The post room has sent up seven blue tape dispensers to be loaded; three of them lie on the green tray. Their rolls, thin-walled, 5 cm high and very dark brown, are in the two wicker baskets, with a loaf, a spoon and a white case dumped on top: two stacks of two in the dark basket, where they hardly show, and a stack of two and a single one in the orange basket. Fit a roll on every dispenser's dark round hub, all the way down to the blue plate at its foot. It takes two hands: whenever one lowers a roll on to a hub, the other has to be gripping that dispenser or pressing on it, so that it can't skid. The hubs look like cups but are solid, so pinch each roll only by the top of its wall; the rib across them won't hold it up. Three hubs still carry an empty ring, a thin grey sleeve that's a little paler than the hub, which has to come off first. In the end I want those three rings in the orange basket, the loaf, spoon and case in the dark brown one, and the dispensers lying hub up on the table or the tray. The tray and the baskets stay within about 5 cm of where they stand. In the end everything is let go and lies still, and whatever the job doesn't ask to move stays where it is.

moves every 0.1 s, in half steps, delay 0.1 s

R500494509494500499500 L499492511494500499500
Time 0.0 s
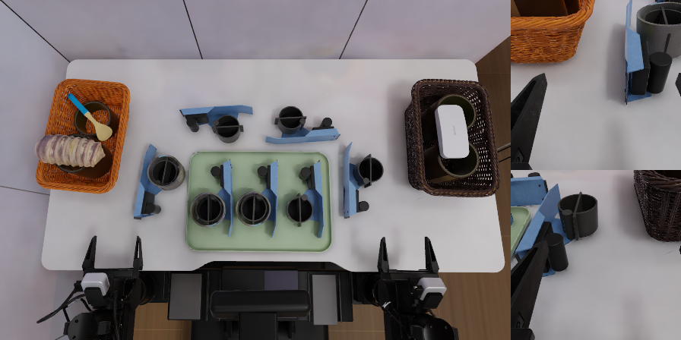C579 R583684250501508600600503498094 L416687251499515599600507500094

R501488518489500499500 L501478521490500498500
R500482533476500500500 L501468540478500496500
R501472545470500499500 L501458555468498494500
R501476540471500500500 L501466551469500496500
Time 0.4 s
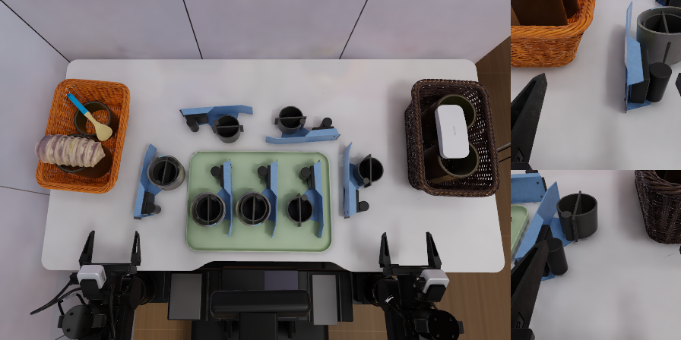C579 R583681253501516599600502498094 L417683255499522598600506499094

R500478542471500500500 L495470553467496496500
R500474547470498499500 L500466557465498495500
R502476543471500500500 L506468554469502495500
R509478548467502500500 L527476550469510496500
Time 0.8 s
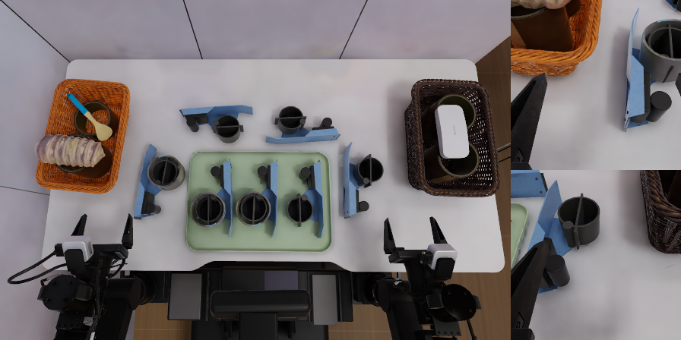C579 R582675261500532595600500500094 L416674264498539592600503501094

R508474554461500499500 L533482548465508499500
R517474563465500499500 L565488537473524501500
R523482564469500501500 L578504523482530505500
R538494562474504503495 L583520506486534507500
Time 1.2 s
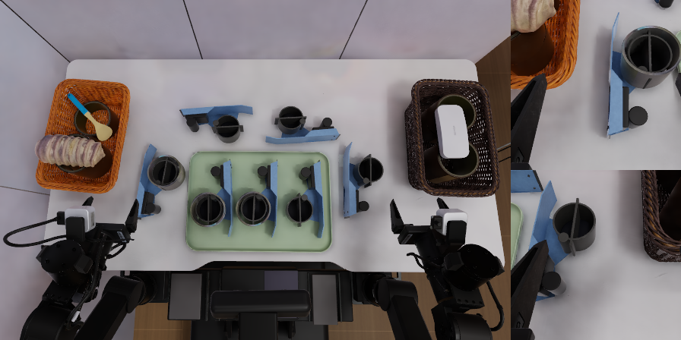C579 R584669271500551586600498501094 L423671271504554584600502494094

R544500562477504502495 L586520500487534505500
R549506560478504501500 L585518498489530504500
R549506560477502502500 L585518498489530506500
R549508560479504503500 L585518498489532506500
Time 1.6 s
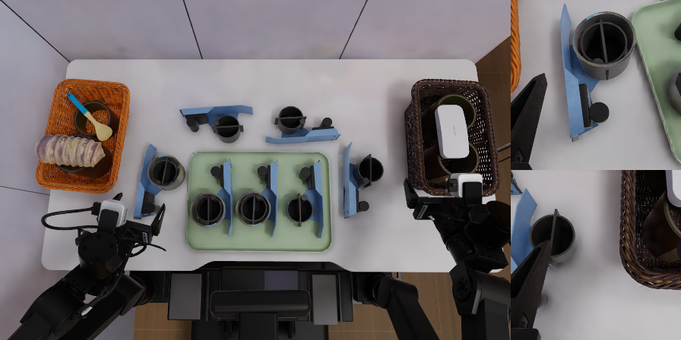C579 R591668282501562578600498501090 L437674270518560578597504474094

R551506561479504503500 L582518498490528507500
R547508559479502503500 L582520498490528507500
R547506559480502504500 L585518498491528505500
R544508553483502503500 L582518498489528504500
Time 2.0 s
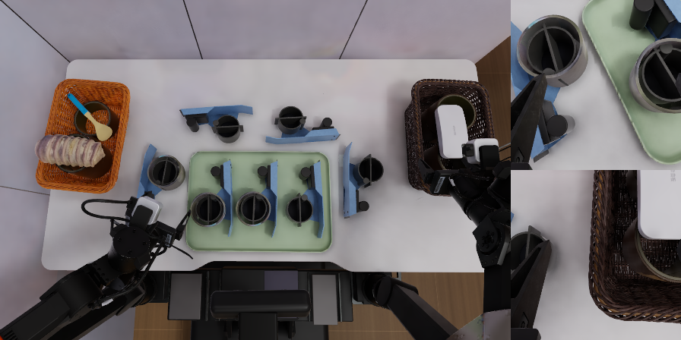C579 R600668293501572570600498500090 L452678269529566569590505457094

R540508547483502503500 L582518498490528507500
R533508538486502502495 L581518500490526507500
R530506531488502501495 L584520499491528505500
R524506524490502502500 L582520498490528507500
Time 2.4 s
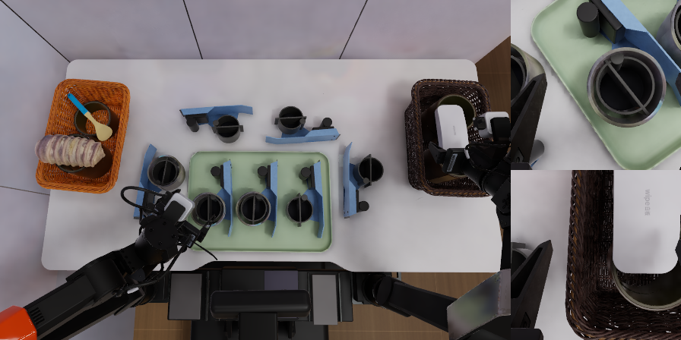C579 R606668301501578563600499501087 L466680269539571559580505441094

R523504522492502503500 L580522498490526507500
R518504517493502501500 L573520499491522505500
R517504515495502502500 L567522498491520505500
R515504511 L558516498493518506500
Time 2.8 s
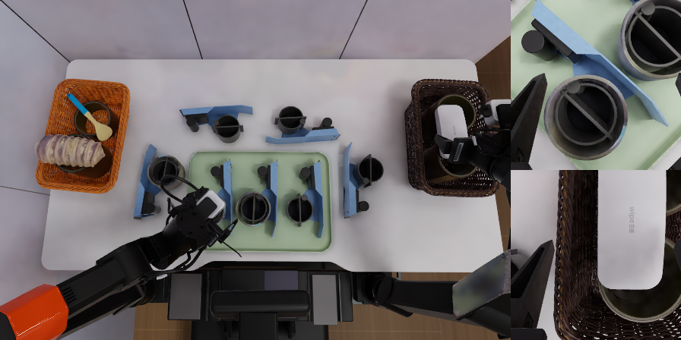C579 R609668305501580560600499501085 L480683268546575548570503428094

R515504511495502502500 L551514499496516505500
R513504510495502502500 L540512499497514503500
R513504510495502502500 L534510498495512502500
R512504508 L529506500497508503500
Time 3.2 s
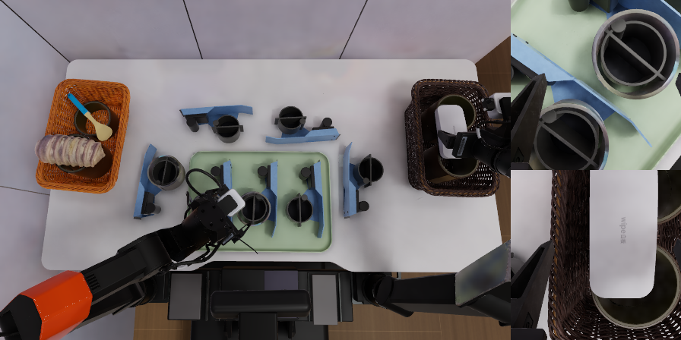C579 R611668307500582558600499501085 L488685268549577541562502421094

R512502508496502500500 L526506501497506501500
R509502504 L522506499497506501500
R506502501 L521504499497506501500
R505504498 L521502499497508501500
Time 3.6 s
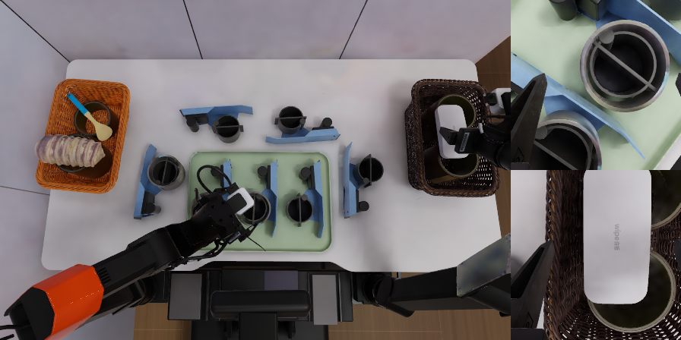C579 R612668309501583556600499500085 L492686268550578537559501419094

R503502497 L519504498499508502500
R503502497 L518504499
R503502497 L516504499497504501500
R503502499 L512502499
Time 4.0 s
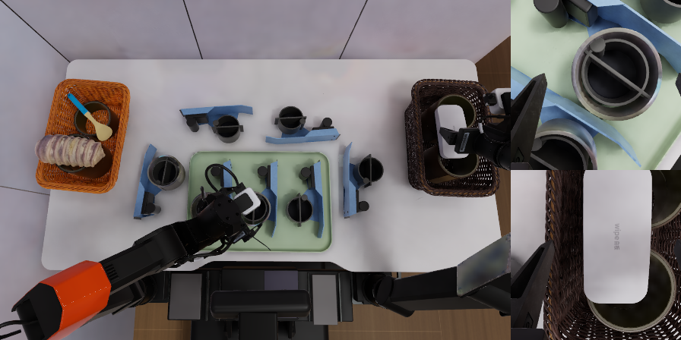C579 R612668309501583556600499500085 L495687268550579535556501417094

L506502501
L504500500
L504498500
L504498500
L504498500
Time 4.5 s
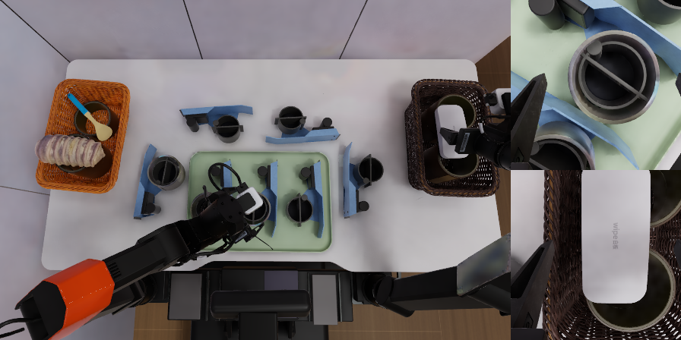C579 R612669309501583556600499500085 L495687267550579534555500417094

hold
hold
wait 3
R502510505 L503510499
R506518511 L505522498
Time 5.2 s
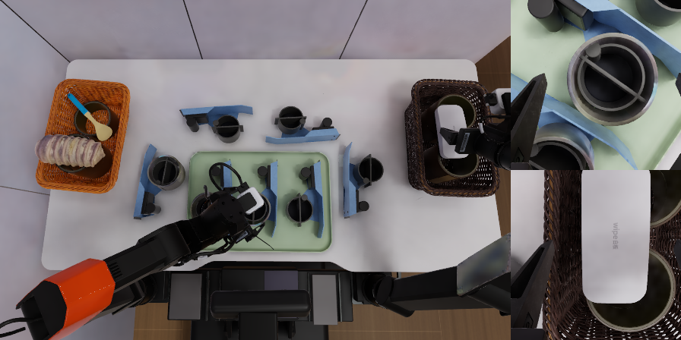C579 R612669309501583556600499500085 L496687267551579534555500416094

R506526516 L507526499
R504530515 L505530498
R502528510 L503526499
R501526507 L501524498
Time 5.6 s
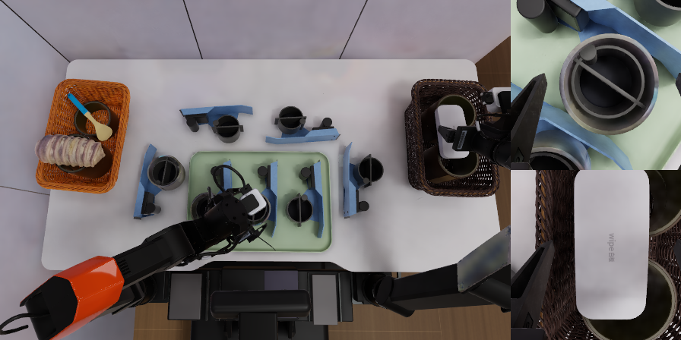C579 R614673311501583556600499500085 L497691267551579533554500416094

R500522504 L500520500
R499520502 L500518500
R498516499 L500518500
R498514499 L500518500
